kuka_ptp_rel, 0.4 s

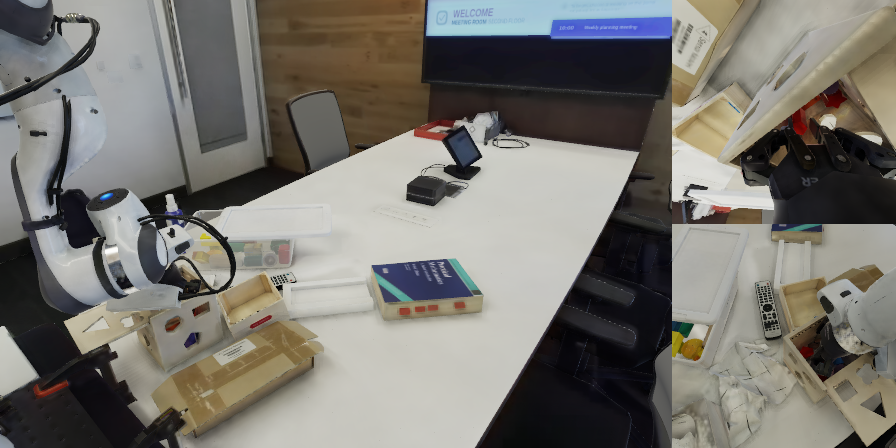R joints 46 50 -20 -140 -24 211 20, 423 231 66, 30 14 -94, -60 80 -7, 36. Camera 81 -511 643, 69 57 -45, 63 -78 -3

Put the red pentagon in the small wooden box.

PTP_REL {A1 0.31, A2 -1.70, A3 -0.35, A4 -1.42, A5 -0.21, A6 -0.32, A7 -0.05}
GRIP(0.3)
